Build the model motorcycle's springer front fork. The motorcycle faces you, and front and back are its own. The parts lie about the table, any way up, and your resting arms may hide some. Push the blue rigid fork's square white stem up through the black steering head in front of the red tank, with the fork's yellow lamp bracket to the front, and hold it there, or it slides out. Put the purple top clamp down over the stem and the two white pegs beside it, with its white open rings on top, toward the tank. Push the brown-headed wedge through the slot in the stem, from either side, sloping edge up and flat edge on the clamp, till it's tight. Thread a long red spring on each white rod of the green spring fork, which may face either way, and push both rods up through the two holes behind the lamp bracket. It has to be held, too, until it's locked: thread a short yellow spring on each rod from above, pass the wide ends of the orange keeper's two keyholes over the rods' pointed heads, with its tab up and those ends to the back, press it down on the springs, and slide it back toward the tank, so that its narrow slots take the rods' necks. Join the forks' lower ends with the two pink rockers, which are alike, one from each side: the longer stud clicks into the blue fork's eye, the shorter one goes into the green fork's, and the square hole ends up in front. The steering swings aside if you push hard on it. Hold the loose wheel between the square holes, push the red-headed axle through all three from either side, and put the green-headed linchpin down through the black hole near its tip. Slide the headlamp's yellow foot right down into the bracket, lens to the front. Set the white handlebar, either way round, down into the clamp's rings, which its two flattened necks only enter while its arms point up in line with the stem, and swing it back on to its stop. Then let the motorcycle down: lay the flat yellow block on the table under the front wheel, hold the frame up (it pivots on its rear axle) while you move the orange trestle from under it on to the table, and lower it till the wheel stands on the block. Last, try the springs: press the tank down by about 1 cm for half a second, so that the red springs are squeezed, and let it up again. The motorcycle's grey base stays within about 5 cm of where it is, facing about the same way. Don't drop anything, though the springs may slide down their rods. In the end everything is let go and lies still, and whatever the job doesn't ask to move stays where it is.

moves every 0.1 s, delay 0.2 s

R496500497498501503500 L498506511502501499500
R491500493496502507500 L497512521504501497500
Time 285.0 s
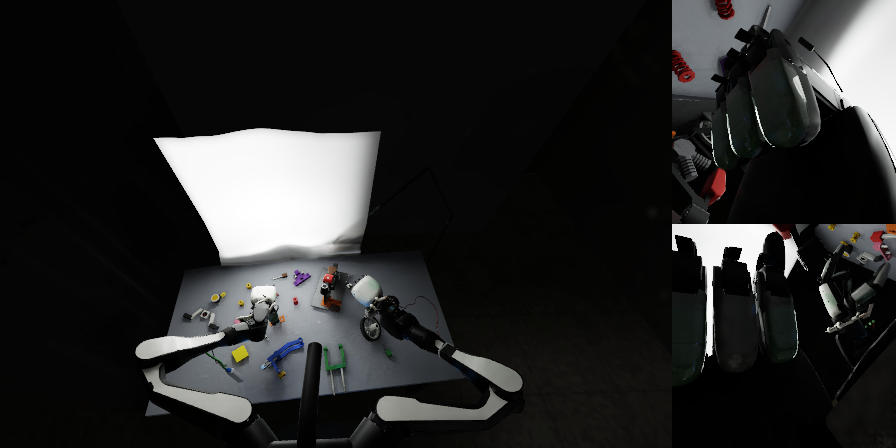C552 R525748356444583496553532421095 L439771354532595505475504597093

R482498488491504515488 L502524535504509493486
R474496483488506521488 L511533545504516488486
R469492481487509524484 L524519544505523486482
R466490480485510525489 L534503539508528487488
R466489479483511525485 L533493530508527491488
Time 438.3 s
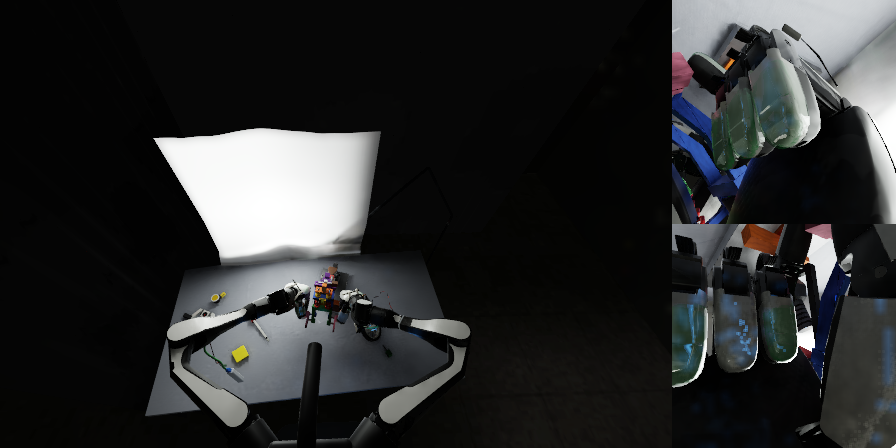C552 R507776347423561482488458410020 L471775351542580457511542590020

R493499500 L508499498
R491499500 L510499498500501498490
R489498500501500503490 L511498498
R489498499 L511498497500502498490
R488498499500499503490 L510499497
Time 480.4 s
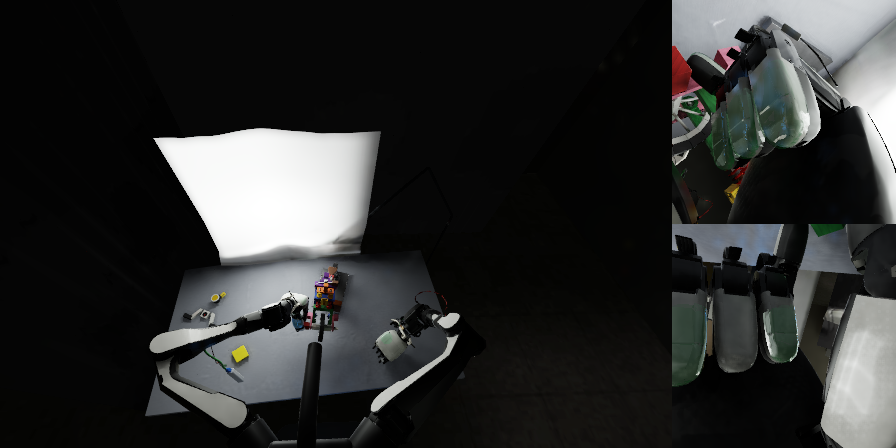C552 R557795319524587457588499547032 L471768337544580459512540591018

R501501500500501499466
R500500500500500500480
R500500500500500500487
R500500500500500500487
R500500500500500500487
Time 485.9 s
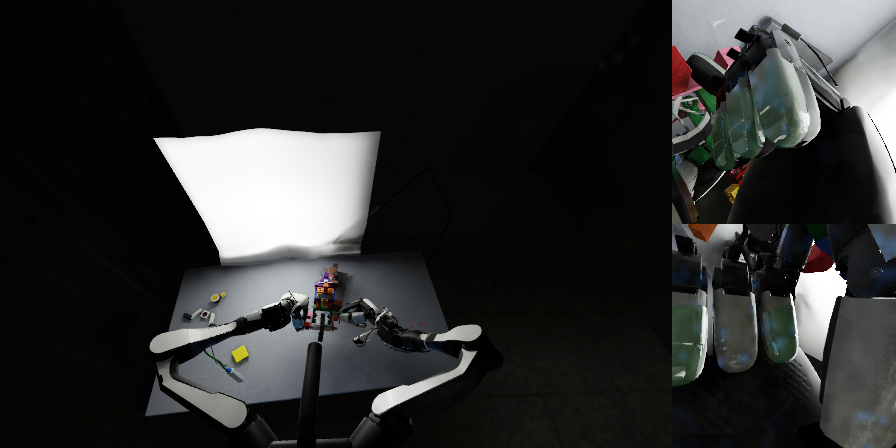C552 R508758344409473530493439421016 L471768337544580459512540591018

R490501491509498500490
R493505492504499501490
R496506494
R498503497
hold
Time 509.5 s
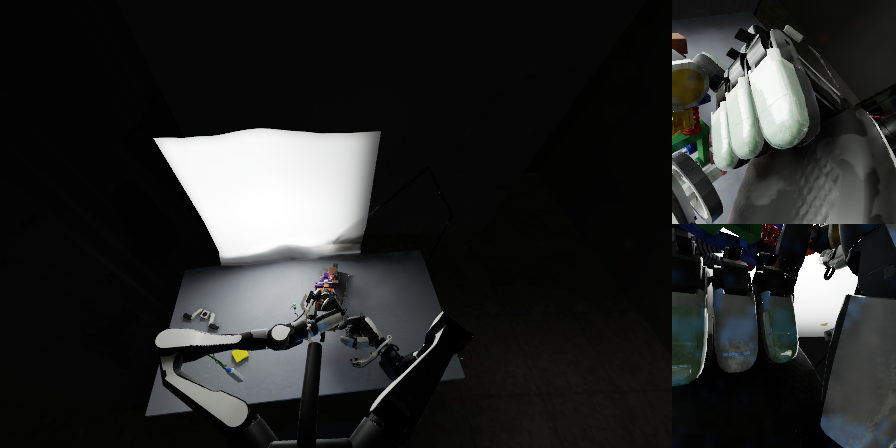C552 R508754326427432508514473405026 L494732352498543590599511497030

L501505496
L501505497
L501505497
L501505497
L501504497
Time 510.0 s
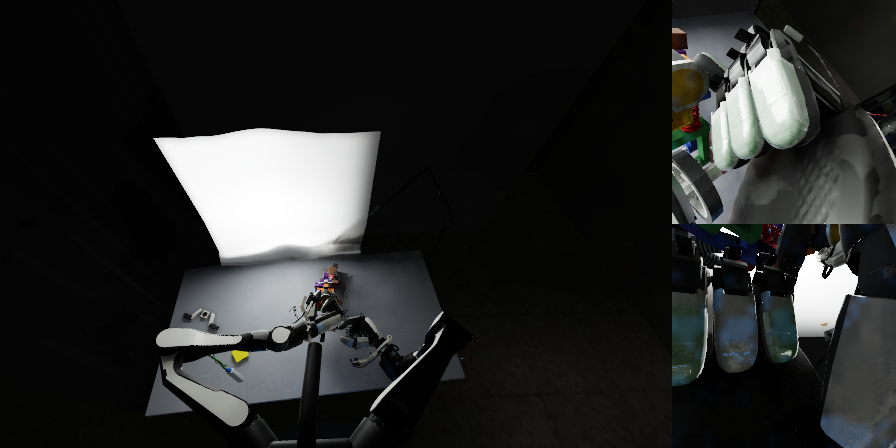C552 R508754326427432508514473405026 L493733352498543590599511497030

L501505496
L501503497
L501502498
L501502498
L501502498
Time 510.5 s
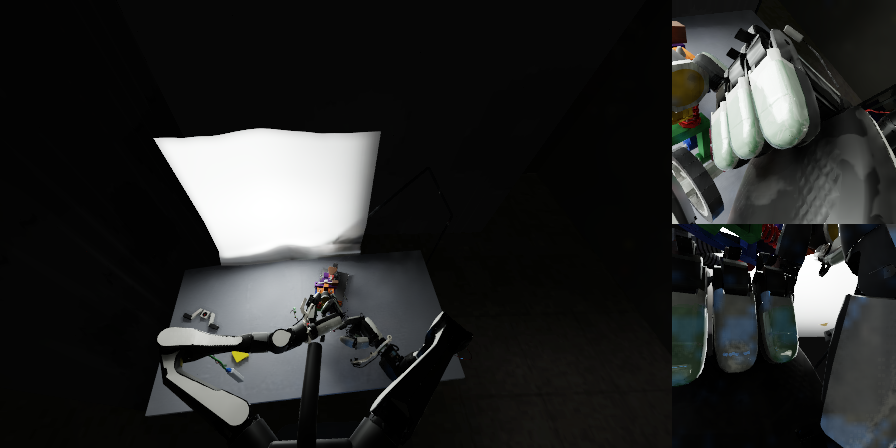C552 R508754326427432508514473405026 L493735351498542591599511497030

L501502498
L501502498
L501502498
L501502498
L501502498
L501502499
L501502499
L501502499
L501502499
L501502499
hold
hold
L500500500
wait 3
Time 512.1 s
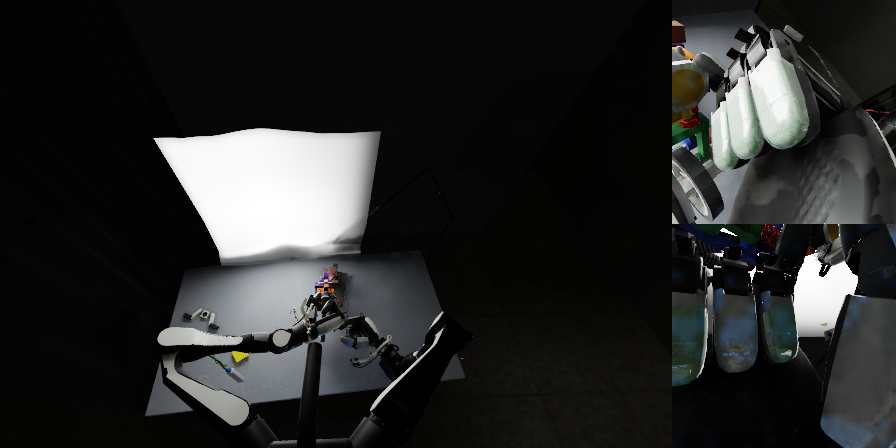C552 R508754326427432508514473405026 L493735351498542591599511497030

hold
L499498502501499500518
L498496504502499500518
L498496504502499500515
L497493506504499501510
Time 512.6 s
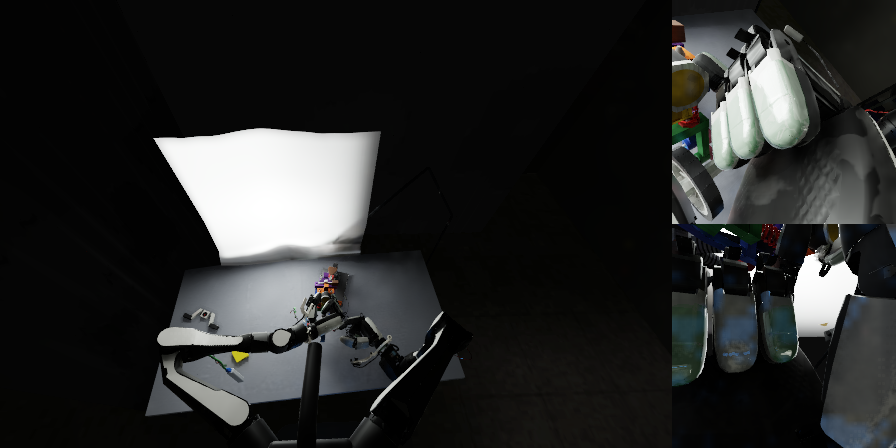C552 R508754326427432508514473405026 L494735351498543590599511497032

L495494504505498501507
L494496503505497500506
L493500497506498501505
L492503494506498501505
L485508487505496500500
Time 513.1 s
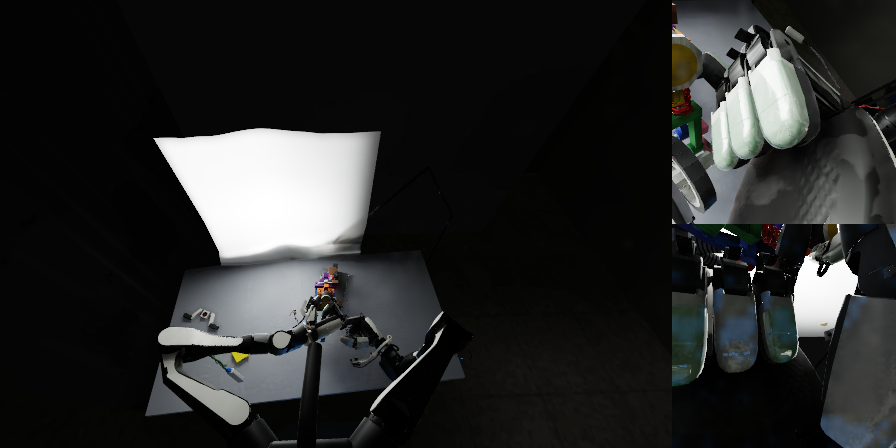C552 R508754326427432508514473405026 L494738348499546589599510496039

L477511483505494500500
L462511487502489500500
L450510494499484499496
L445509504498480499500
L446509510498480500500
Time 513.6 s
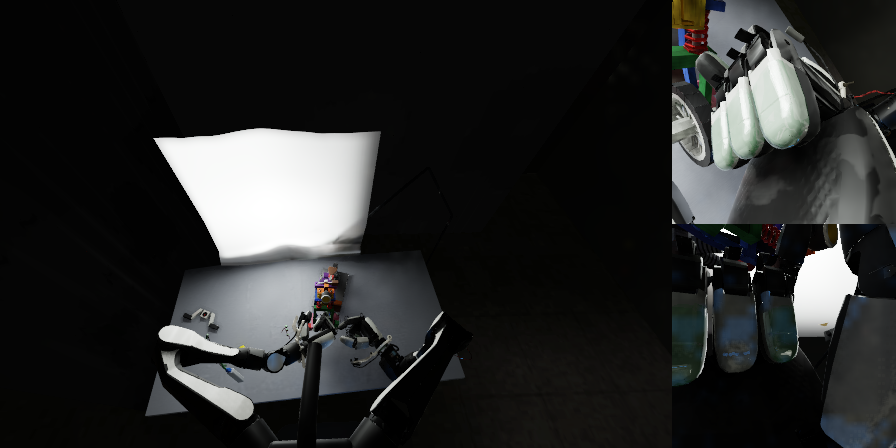C552 R508754326427432508514473405026 L483748339491552585600508505039

L446510514499480500500
L445511517499480500500
L445512517500480501500
L446511517501481501500
L447512515501481500500
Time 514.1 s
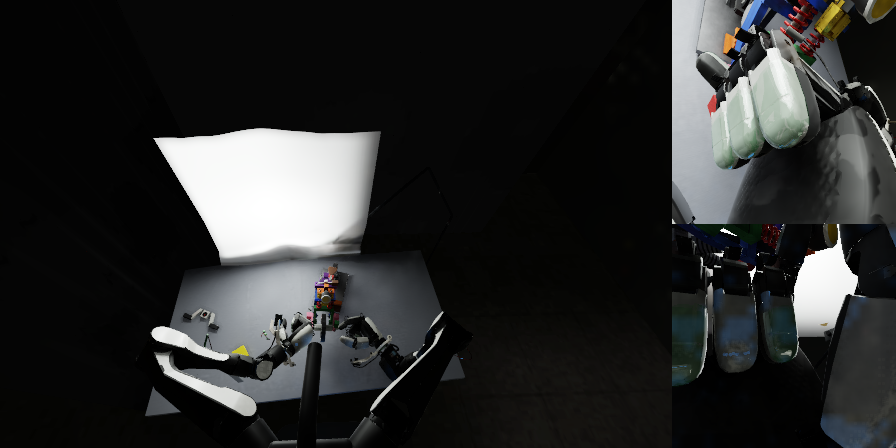C552 R508754326427432508514473405026 L458760340467565568593509536039

L445511516501481501500
L440512515502480501500
L435513515503479501500
L434513513504479501500
L435513511505479501500
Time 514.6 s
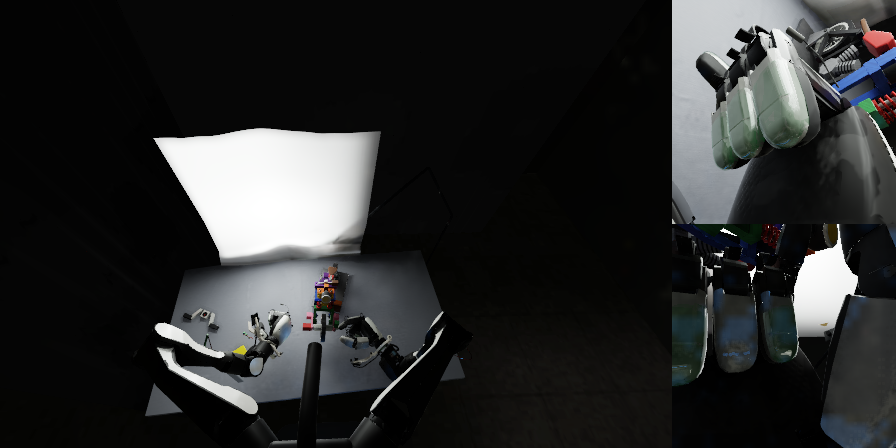C552 R508754326427432508514473405026 L432771342449572546575512565039

L435512509506480501500
L435512508507481501500
L435510507509484502500
L437509507510486503500
L448508507509491504500
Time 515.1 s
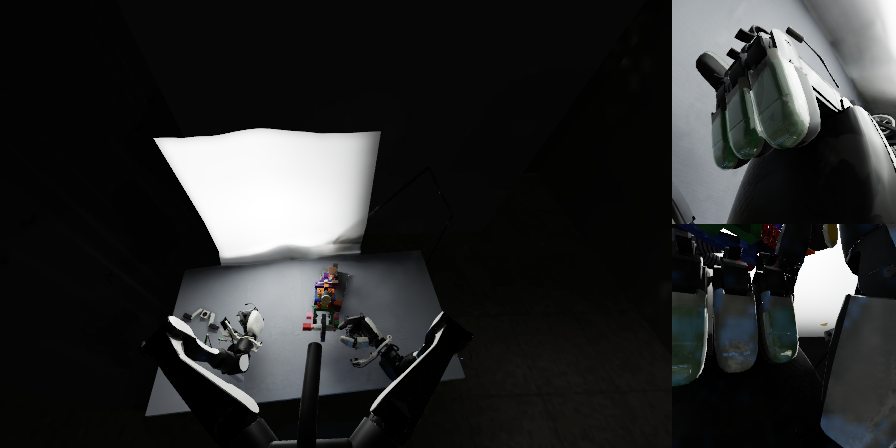C552 R508754326427432508514473405026 L400782342438574524545509589039

L459508508508495503500
L475506510507499502500
L486503512505501503500
L496498511504503502500
L500494510504503502500
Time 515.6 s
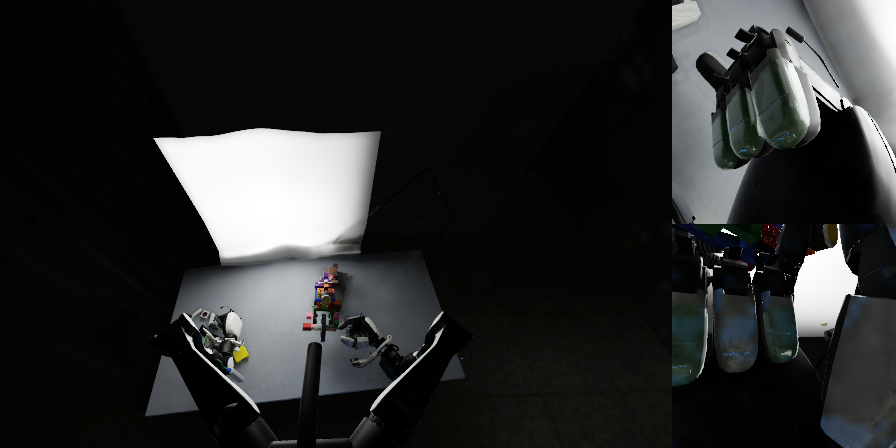C552 R508754326427432508514473405026 L378790341433572518530504595039

L502493510504503502500
L502493510504503501500
L502492510504503501500
L502491510504502502500
L502494507503501501500
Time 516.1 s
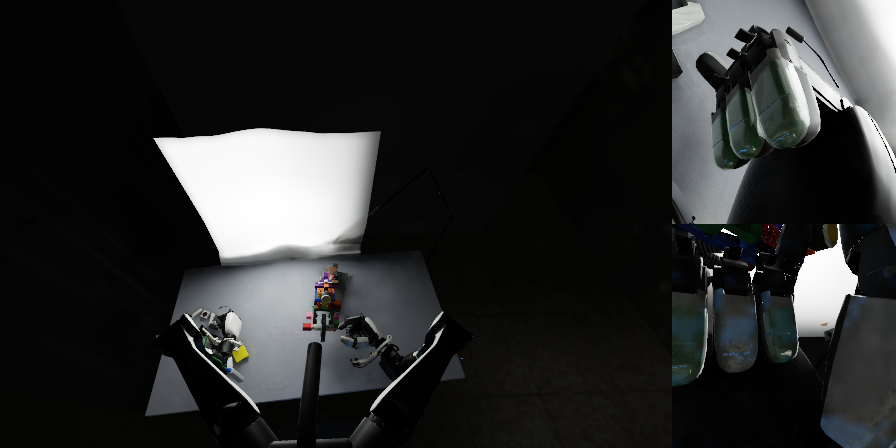C552 R508754326427432508514473405026 L378791342433572519531503595039

L501497505
L500498503
L500498501
hold
hold
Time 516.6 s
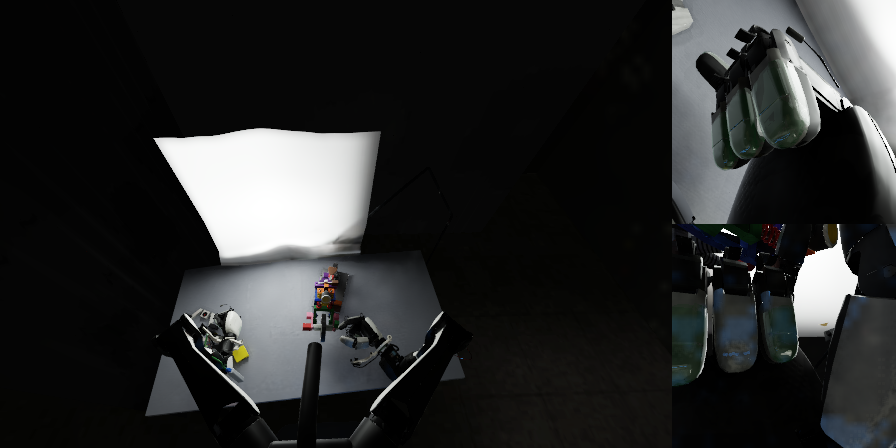C552 R508754326427432508514473405026 L378789344433571522532501595039

hold
hold
L496508501499501500500
L493514502
L493512501498501501500
L493511500498501500495
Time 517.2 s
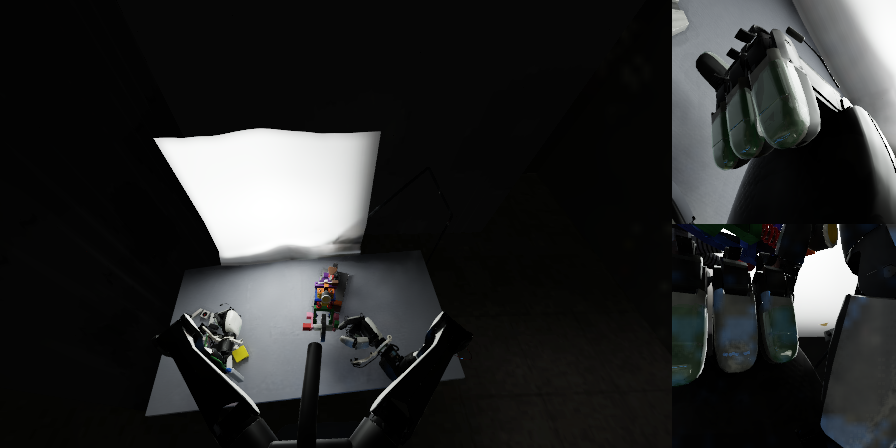C552 R508754326427432508514473405026 L377790345433571523533500594039

L492510501499501500495
L492509501
L494507500
L495506500
L494506501
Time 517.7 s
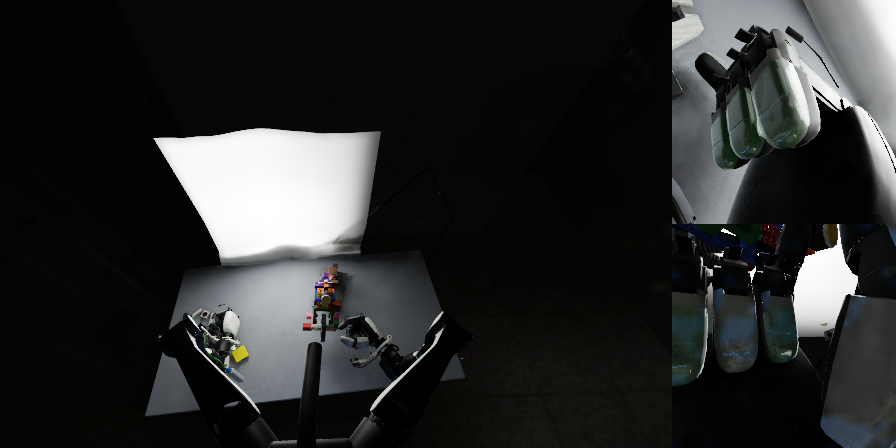C552 R508754326427432508514473405026 L374794346433571523534502594036

L494507501
L495507500
L497505499500500500466
L498503499500500500466
L499502499499500500480
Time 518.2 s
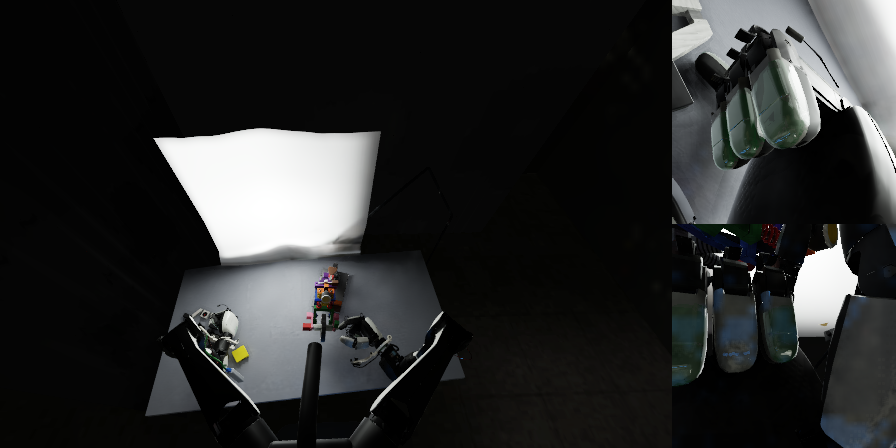C552 R508754326427432508514473405026 L372796346433571523534502594029

L499501499499500500489
L500501499500500500489
L500502498500499500489
hold
hold
hold
